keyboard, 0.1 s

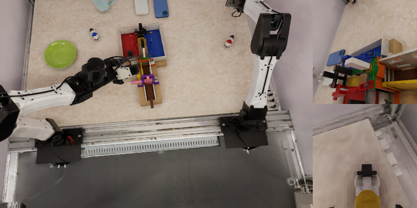R 400 866 793, 18 70 69, 96 0 -26, 57. L -111 765 395, 67 37 64, 28 67 -68, 37. Camera 912, 0 96 28, 100 0 0

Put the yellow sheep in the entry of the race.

R> f1 w1
